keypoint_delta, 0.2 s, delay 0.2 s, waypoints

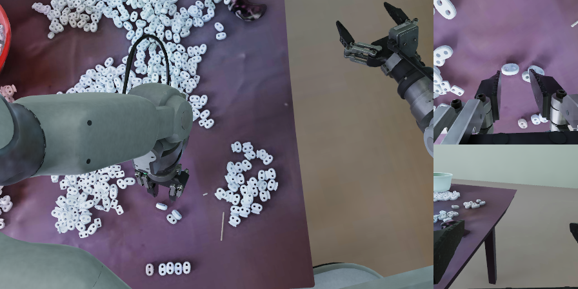R 271 809 484, -39 24 89, 92 -1 40, 100. L -102 917 150, -7 97 -24, 95 -1 -30, 28. Camera 965, 0 96 27, 100 0 0

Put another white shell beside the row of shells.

L497508499502500497494500499
